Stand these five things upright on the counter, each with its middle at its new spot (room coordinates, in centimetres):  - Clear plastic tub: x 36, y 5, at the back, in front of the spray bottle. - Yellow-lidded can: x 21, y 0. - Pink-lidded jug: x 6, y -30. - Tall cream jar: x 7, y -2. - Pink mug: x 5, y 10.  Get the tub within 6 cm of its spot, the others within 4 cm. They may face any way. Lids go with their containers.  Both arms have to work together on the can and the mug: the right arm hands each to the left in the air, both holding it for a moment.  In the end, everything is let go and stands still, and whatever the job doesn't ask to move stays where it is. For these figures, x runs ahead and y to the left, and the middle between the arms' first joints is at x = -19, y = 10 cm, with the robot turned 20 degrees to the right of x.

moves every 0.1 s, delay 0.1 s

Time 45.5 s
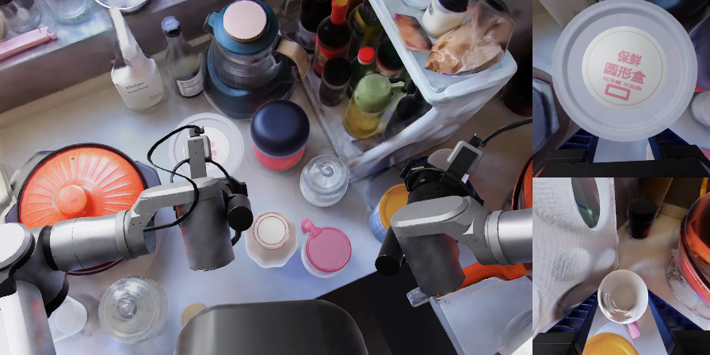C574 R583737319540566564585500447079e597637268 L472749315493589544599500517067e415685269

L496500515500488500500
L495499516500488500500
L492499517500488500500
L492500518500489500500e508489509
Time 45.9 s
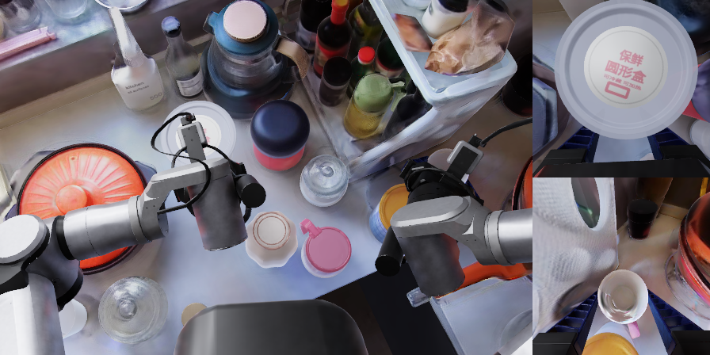C574 R583737319540566564585500447079e597637268 L470749322484589542593500536067e420683272

L489499519501489500500e506486509
L487498521501491501500
L484500521500492501500
L484500522500493500500
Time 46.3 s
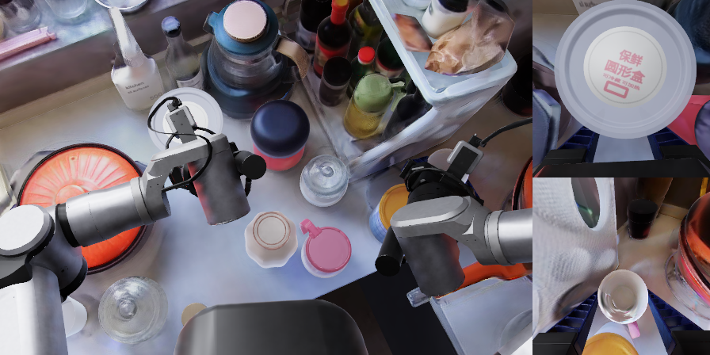C574 R583737319540566564585500447079e597637268 L466749329479589540588500547067e422680274

L484499520501496500500
L485499518501498500500
L491500510
L497500503
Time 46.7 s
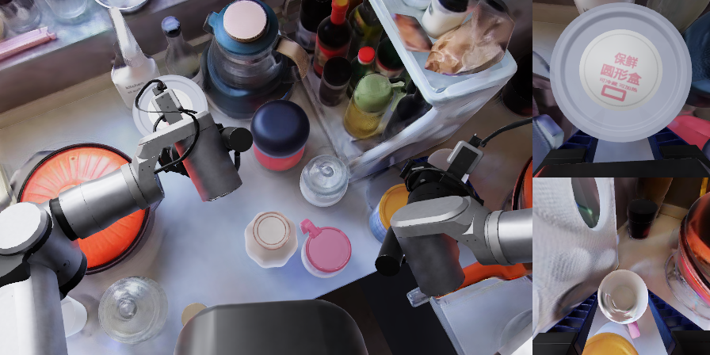C574 R583737319540566564585500447079e597637268 L460749336476589540586500552067e422679275

Le501496502
Le501496502
hold
hold
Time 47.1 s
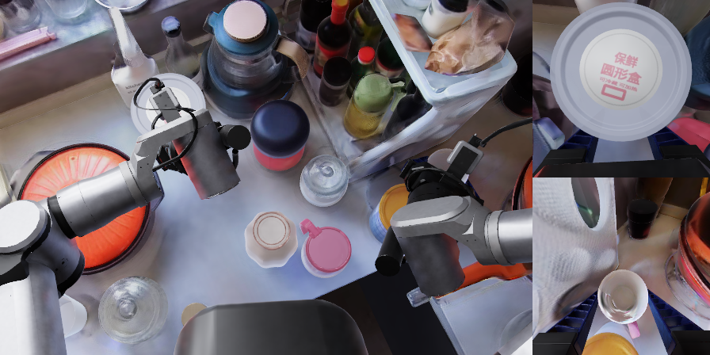C574 R583737319540566564585500447079e597636267 L460749337476589540585500552067e422677275

hold
R500488501500498500490 L504489494
R500475502500497500490 L508479489
R500460507501489500490 L513468485
R499453509501481500490 L514464481
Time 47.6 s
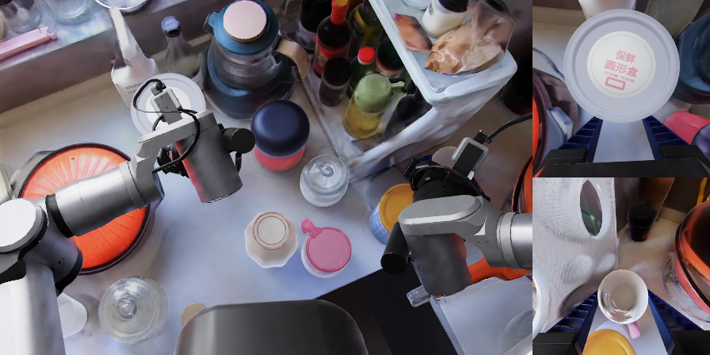C574 R583731319537566565587499451079e601633261 L461744333476589540585500552067e421676276

R499451507502477501490 L509470486500503500500
R494453505501475501490 L502480492500506500500e489477504
R487458501502475501490 L492483494500515500500e473472498
R479459499503474502490 L487481496500523500500
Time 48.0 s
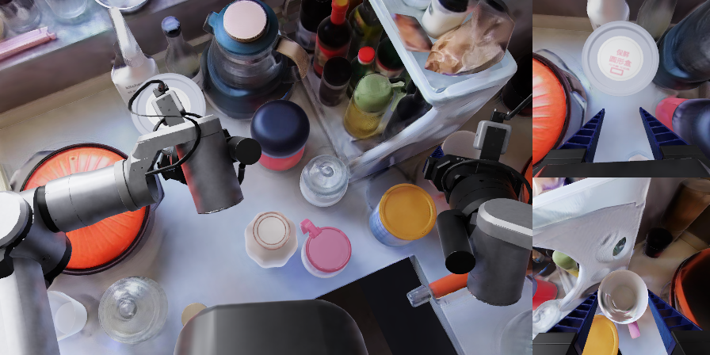C574 R582714321513567573599498484079e613629234 L463733328479589541589500546067e417669276

R469468492502474502490 L486482494501527500500
R463472489502474502490 L488482493503529500500
R457483486502474501490 L491484491504530500506
R457490486502476500490 L494485491505531500506
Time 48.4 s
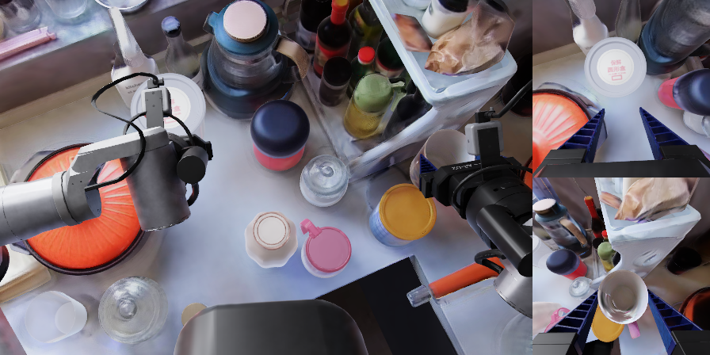C574 R568703317483567573597500522079e616633217 L458726326497588548600500507067e401661270

R453497485501476501490 L498486491506531499509
R451499487501476501490 L500487491507530499505
R450501491500477500490 L502487490507530498508
R450502495500477500490 L503488490506530497505
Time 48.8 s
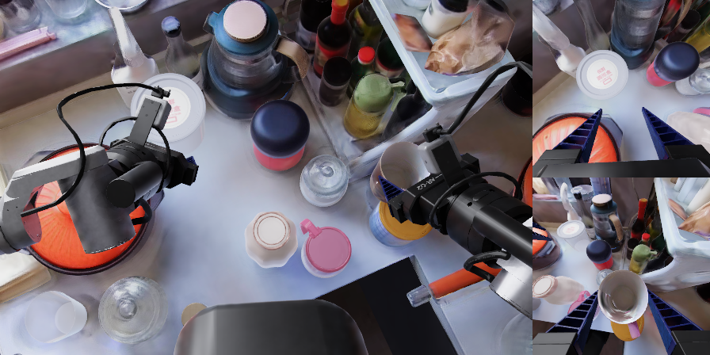C574 R549702311459566563584500555079e615631220 L458720322521583552592500462077e386655259

R449501499501477500490 L504488491506530496508
R449501502501478500490 L506488491505529495506
R447501505501478501490 L507488493505528494509e491499484
R447501508501479501490 L508487494505528494506e495506491
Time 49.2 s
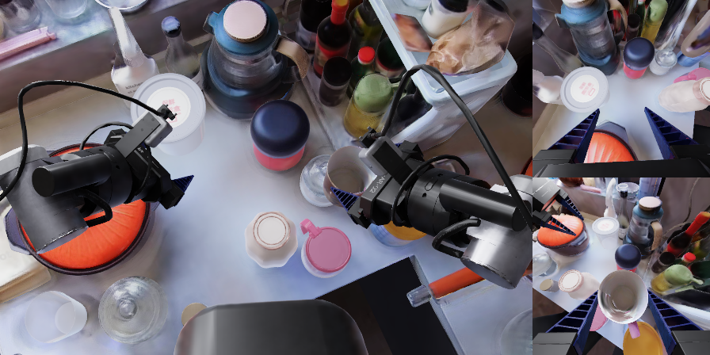C574 R527704310440566545561500579079e611627237 L461715317548577542565500424087e379650248

R447502510501480500490 L510487493504529493515
R446503509501479500490 L511486493504530492513
R446505507500479501490 L512487493503529492507
R447508505500480501490 L511488494502527493500
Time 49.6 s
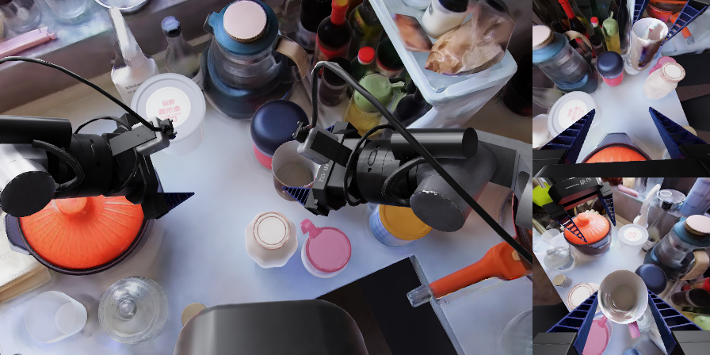C574 R503707312428566522529500596079e599628261 L466709312571569516522500402103e379655249

R451510501500480501490 L507491497501519495500
R454510497500480501490 L505493500500512496500e512520513
R466506498500485501490 L502496501500505498500e508517507
R475502499501490501490
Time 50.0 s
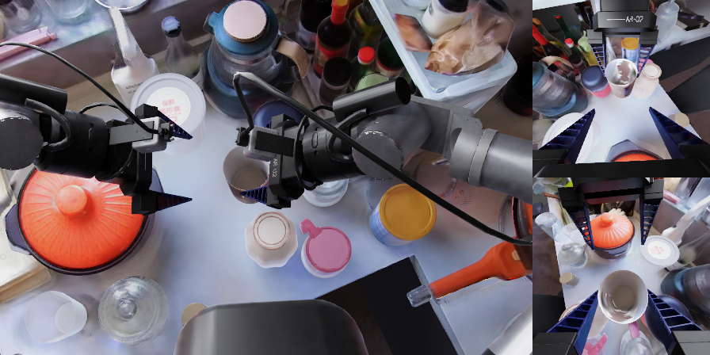C574 R487711311425566503504501600079e589635274 L469706311576565502502500400103e383661254

R488500501501496501490
R495498500
R499498501
R499497501
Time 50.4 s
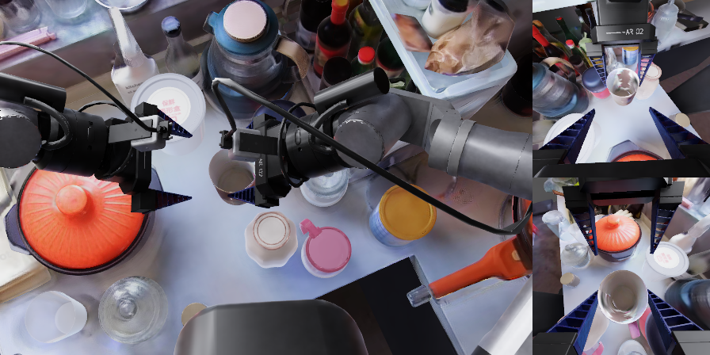C574 R482712311425566498498500600079e585638277 L469706311577564502502500400103e384663254

R499497501
R499497501
R499497501
R499497501
R499498501
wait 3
L509507499
L518514499
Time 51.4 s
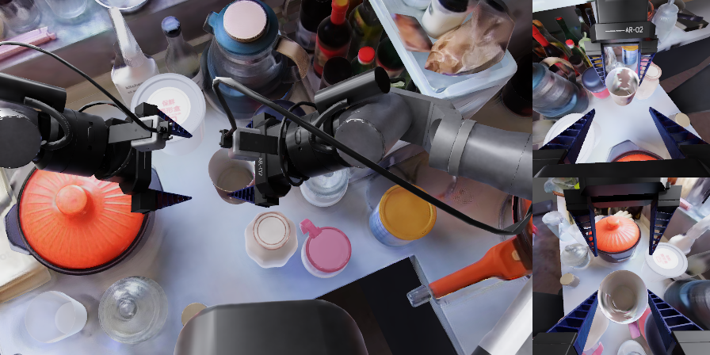C574 R482711311425566499498500600079e585638277 L469707312577564502502500400103e384663254

L525520498
L528523499e514523509
L529523499e517526509
L528522499
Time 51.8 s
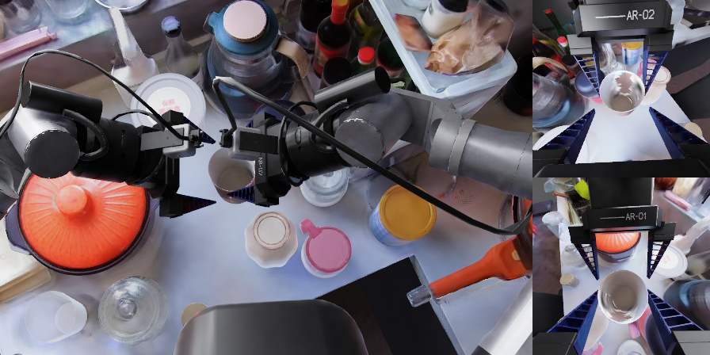C574 R482711311425566499498500600079e585638277 L479715311576565502502500400103e388669257

L520516501
L514512500
L506505502500500500460
L502502501500500500460
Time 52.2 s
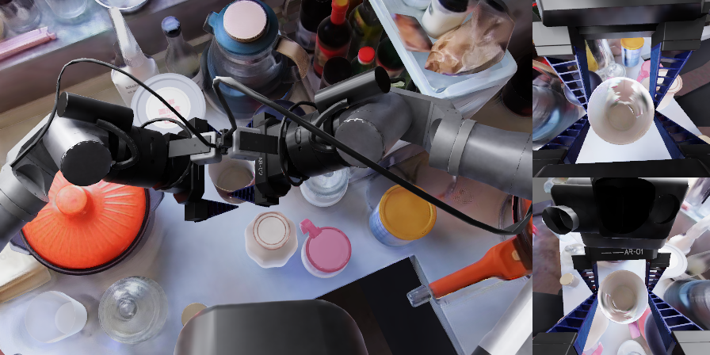C574 R482711311425566499498500600079e585638277 L487721311577564501502500400090e393675259

L500500501500500500473
L500500500500500500486
L500500500500500500486
L500500500500500500486
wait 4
R500500500500500500525
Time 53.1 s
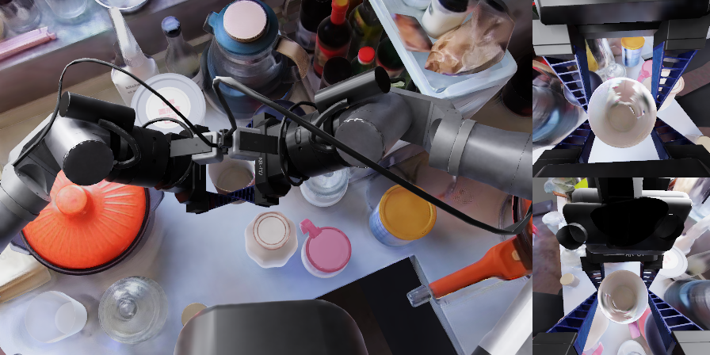C574 R482711311425566499498500600079e585638277 L487721311577564502502500400077e393675259

R500500500500500500525
R500501499500500500519
R501502499 L500498501
R501502499
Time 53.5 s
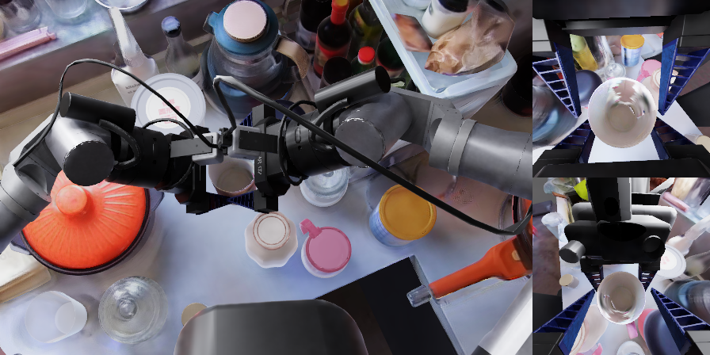C574 R482711312424565499499500600103e586638277 L487722311576565501502500400077e393675259

R501502498
R501502498
R511493499
R521485499
R524483500500501499500 L494506494500497500490
R523487497499502499500 L488512488500494500490
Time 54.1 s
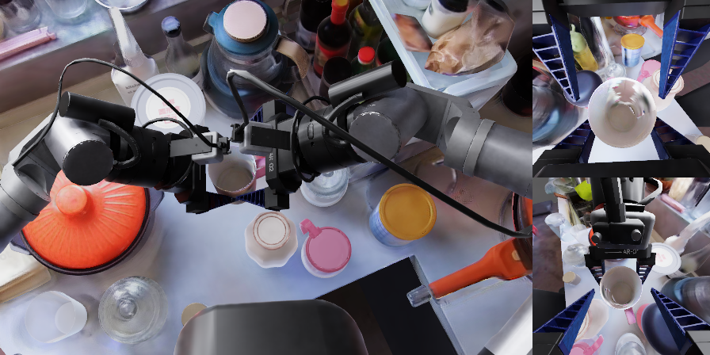C574 R487707312424565500499499600103e589637274 L486721311577564502503500400077e391675258

R531498492499507498500e526498478 L479520474499489500490
R540509488500511497500e532497470 L475522464500485500490
R549517482499514496500 L476524453500485500490e468495442
R553519481498516496500 L481522447499485500490e474490442
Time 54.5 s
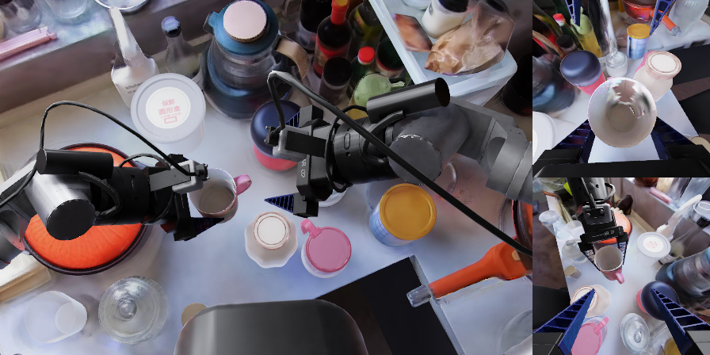C574 R504707309428568511515499599103e601634261 L476730299574565519524501403077e380673241

R555519480498517496500 L486522445499486499490
R555519479498517496500 L489522444500489499490
R554520479497517496500 L499522451499494499490
R554521479497517496500 L507522460
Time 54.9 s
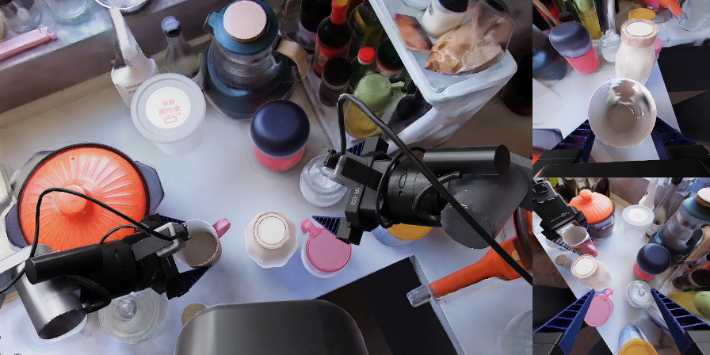C574 R527714302437572528539499592103e611630242 L470740279569565531540501408077e373671222

R554521480497517496500 L508518478
R554521480496518496500 L505518489
R554521480496518496500 L502513498
R554520480496518497500 L501509499
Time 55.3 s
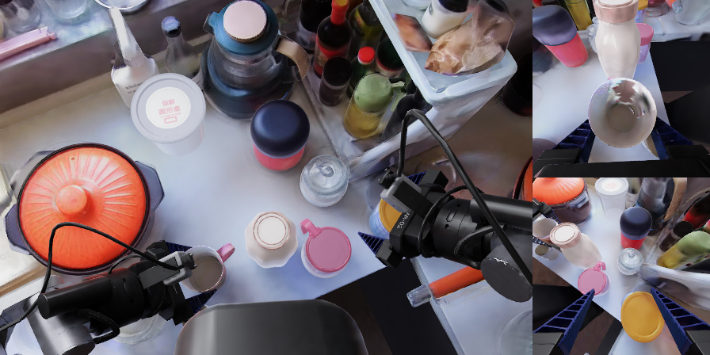C574 R549722296450577540561499579103e614628225 L472746274570565531540500408077e374675216

R552522481496517497500 L501504499500500500527
R549524482496516497500 L500502499500500500527
R536521486497512498500 L500502498499500500520
R525518489497508499500 L500502498
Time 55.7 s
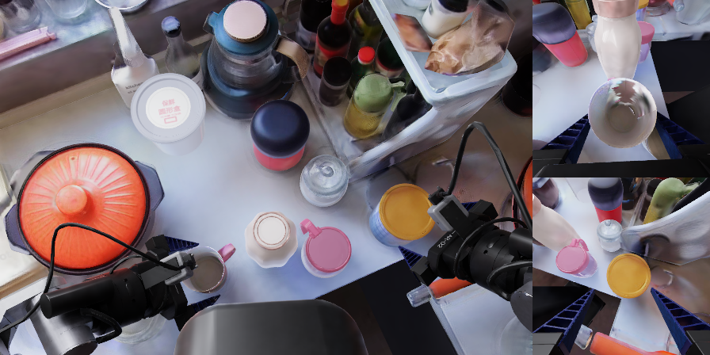C574 R568730289462580546577499564103e614626215 L472746274570564531540500408103e374676216

R512510494498504499500 L499502498
R505504496 L499503498
R499501497 L499503498
R499501498 L500502498
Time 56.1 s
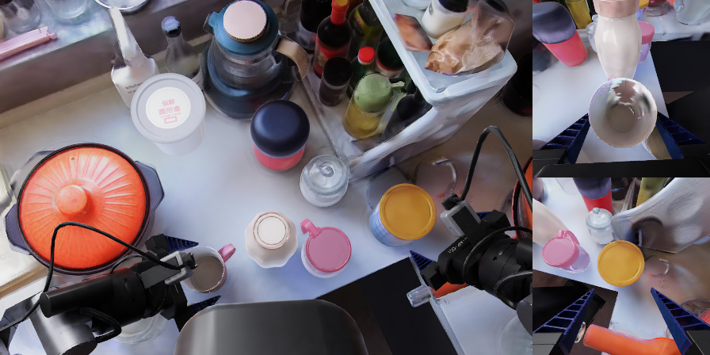C574 R571732288464581547579499562103e614625214 L472747274570564531540500408103e374676216

R500501498 L500502498
R500501498 L500502498
R500501498 L500502498
R500501498 L500502498
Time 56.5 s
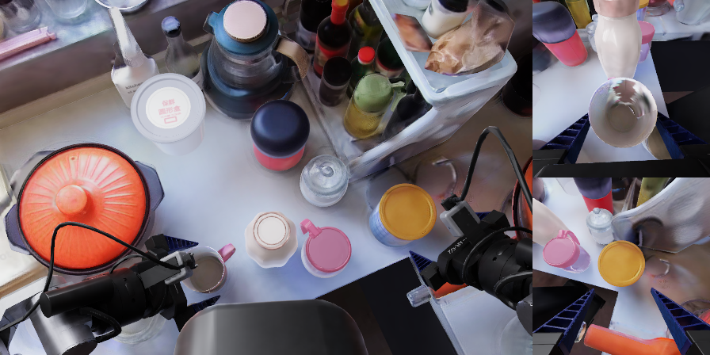C574 R571732288464581547579499562103e614625214 L472747274570564531540500408103e374676216

R500501498 L500502498
L500501498
hold
hold
hold
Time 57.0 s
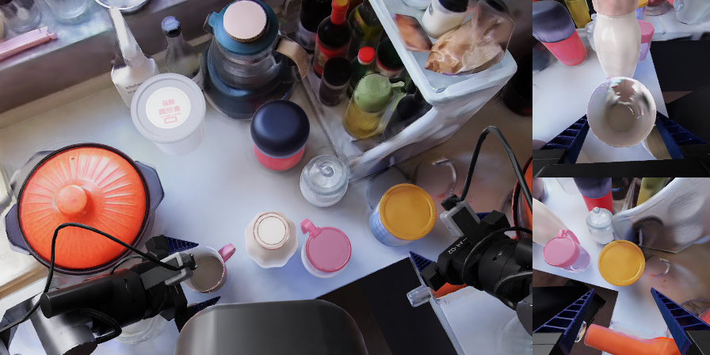C574 R571733288464581546579500562103e614626215 L472747274570564530540500408103e374676216

hold
R495511505
R490521511
R485527515
R486529517
R486531517
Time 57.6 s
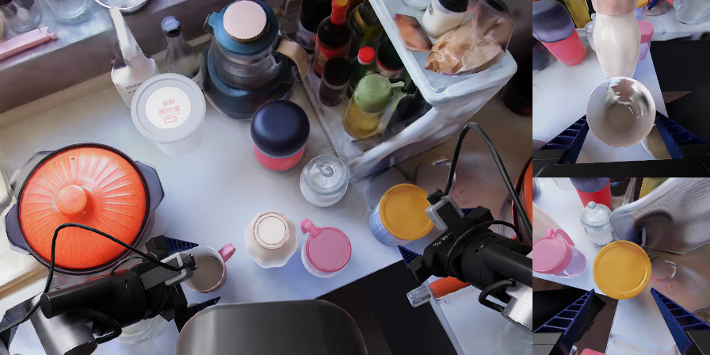C574 R567741292465581547579500561103e615630226 L472747274570564530540499408103e374676216

R485533518e493519549
R486530515e493520540
R488525512e494520529
R495513506500500501471
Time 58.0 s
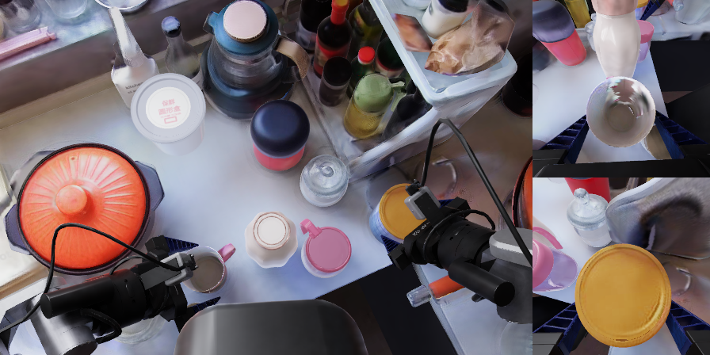C574 R562751298464581546579500561103e613636240 L472747274570564530540499408103e374676216

R500503502500500500471
R500500500500500500482
R500500501500500500490
R500500501500500500489
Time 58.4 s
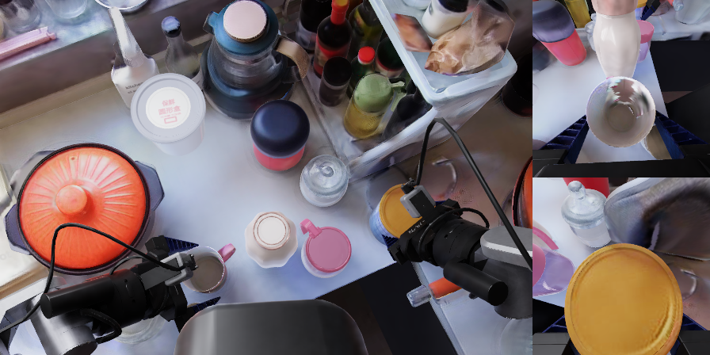C574 R562753299464581546579500561085e613638243 L472747274570564530540499408103e374676216

R500500501500500500490
hold
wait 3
R498490501500498500490 L492491497
R496480501500497500490 L485481493
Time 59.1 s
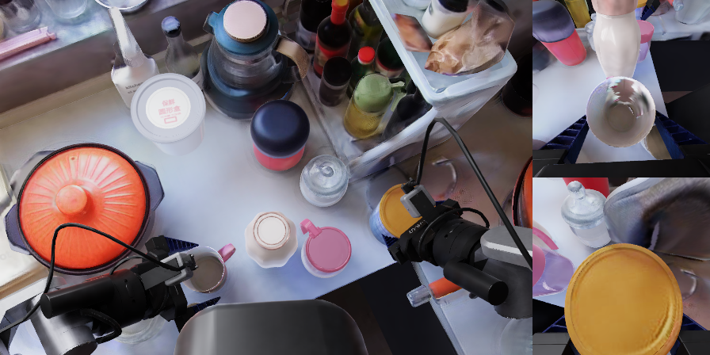C574 R562753299464581546579500562085e613637243 L471746273570564530540499408103e374673216

R492476504501494501490 L480473491
R489478504501491501490 L479470490
R489480504501491500490 L488470495502503499500
R489481504501491500490 L499471500502506497500
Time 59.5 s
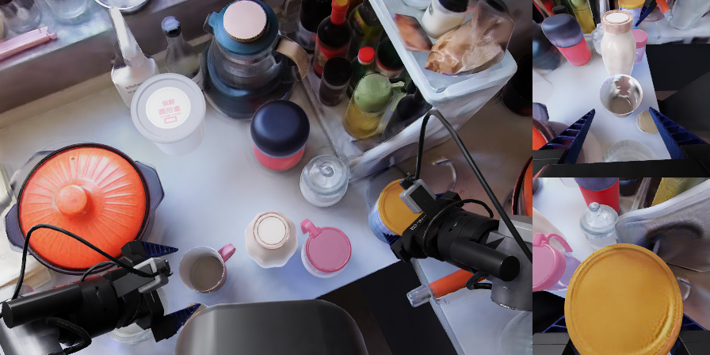C574 R559744300459581542572500570085e610629244 L464734270571564530539500408103e370654218

R485479503501488501490 L515469511502509495500
R485475504501486500490 L526466520503510495500
R482469505501481499490 L538466529504511494500
R478466505501478500490 L545470532503511495500
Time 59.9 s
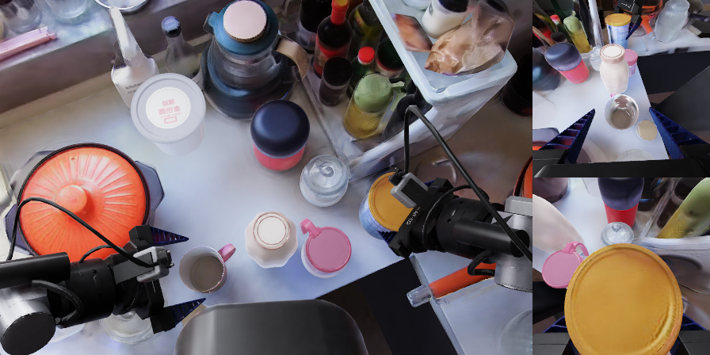C574 R552735301451581532556501583085e598616252 L473722275579558520525499403103e372654226

R474468503501476499490 L548471536503511494500
R472471501500475499490e446472520 L548471535503512494500e527548551
R468477497500476500490e454481515 L548472535502511494500e534540554
R468483496501478500490 L548471536501511494500
